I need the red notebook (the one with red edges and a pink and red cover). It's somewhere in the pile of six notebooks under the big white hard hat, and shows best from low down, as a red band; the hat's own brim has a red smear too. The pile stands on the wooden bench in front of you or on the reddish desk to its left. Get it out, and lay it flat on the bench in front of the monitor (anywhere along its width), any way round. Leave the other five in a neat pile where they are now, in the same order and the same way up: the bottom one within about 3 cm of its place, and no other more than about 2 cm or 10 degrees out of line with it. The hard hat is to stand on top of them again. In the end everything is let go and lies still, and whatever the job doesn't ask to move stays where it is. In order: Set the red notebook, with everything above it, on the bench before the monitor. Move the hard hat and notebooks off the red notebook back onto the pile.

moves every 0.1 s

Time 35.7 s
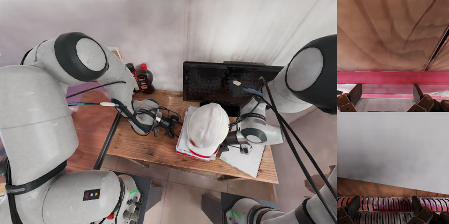C559 R549702315438577518473500404089e573536289 L504696328577560479527500596089e428544318

R497504501 L511491498
R498504500 L513491498
R499503500 L513492498
R500503500 L512493498
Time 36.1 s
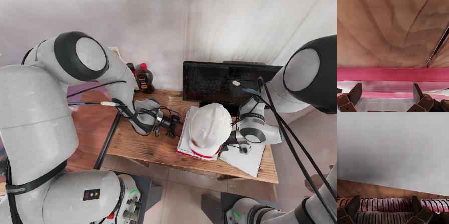C559 R549703315438577517473500404089e573537290 L506695327577560479527500596089e428544318

R497500500 L509494499
R495498501 L509494499
R493494502 L510493499
R490491503 L511492498
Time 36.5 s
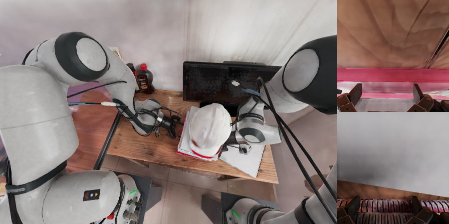C559 R549703315440578517473500404089e573536290 L506695327577560479527500596089e429544318

R488485503 L512491498
R485479504 L512490498
R484480504500500504500 L512490498
R484481504500499504500 L513488498
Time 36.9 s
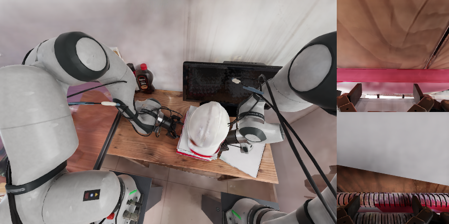C559 R549699315441579517473500404089e572533287 L506695328576561479526500596089e429544317

R485483504501499504500 L514487497498500497500
R485481504501499504500 L514486496499501497500
R485484503501499504500 L514486496499501497500
R485486504501499504500 L514487496499501497500
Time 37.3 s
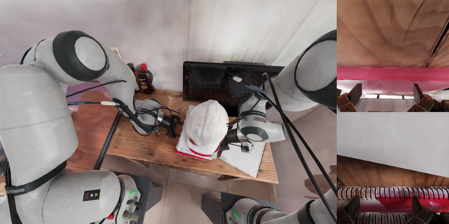C559 R549696316440579517473500404089e572530285 L506694328576561479526500596089e429543317

R485486503501499503500 L514487496499501497500
R485483503501499503500 L514486496499501497500
R485482503501499503500 L514486496499500497500
R485486504501499504500 L513487496498500497500
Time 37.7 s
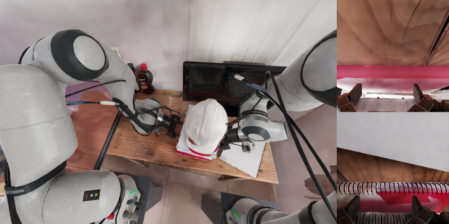C559 R549693316441579517473500404089e572528283 L506694328576562479526500596089e429542317

R485490504501499504500 L514488496498500496500
R485492504501500504500 L514488497498500496500
R485492504501500503500 L514488497499500496500
R485492504501500503500 L514489497499500497500
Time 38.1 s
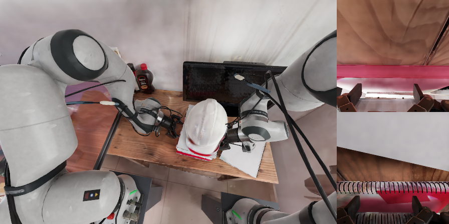C559 R549693315440579517473500404089e572528283 L506694327576561479527500596089e429542317

R485492504501499503500 L514489497499500497500
R486492505501499504500 L514489497499500497500
R486492505501499504500 L514488497498500496500
R486492504501499503500 L514488497498500496500
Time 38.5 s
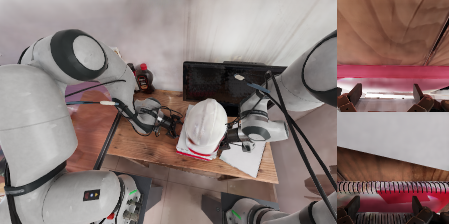C559 R549693315440578517473500404089e572528283 L506694327576561479526500596089e429542317

R486492504501500503500 L514488497499501496500
R485492504501500503500 L514489497499501497500
R485492504501499503500 L514489497499500497500
R485492505501499503500 L514489497499500497500
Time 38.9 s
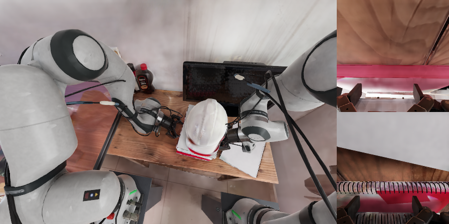C559 R549693315440579517473500404089e572528283 L506693327576561479527500596089e429542317

R485492505501499503500 L514489497499500497500
R485492504501499504500 L514489497499500497500
R486492504501499504500 L514489497499500497500
R491486502501500503500 L520483495499501497500
R498481500501501503500 L526477494499502497500
R509480495501502503500 L539477491499503498500
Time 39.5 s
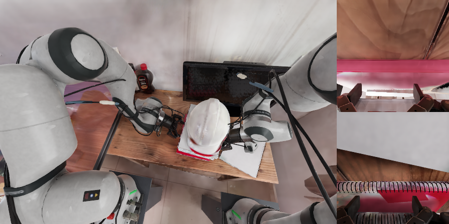C559 R552691314441579518472500404089e573526281 L509691327576562478528500596089e431541316

R517484492501503504500 L546481488499504499500
R509490494501502504500 L539488489499503498500
R508492496501502504500 L538490491499503498500
R509492497501502504500 L538490491499503498500
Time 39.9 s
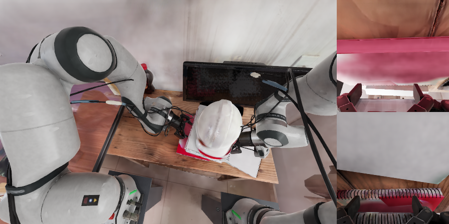C559 R563690310442579520467500405089e578524279 L520689324574563475532500595089e438540315

R517492494501503504500 L547490489499504498500
R521492491502504504500 L552488487499505498500
R519492493502504504500 L549489487499505498500
R515493495501503504500 L545491488499504499500
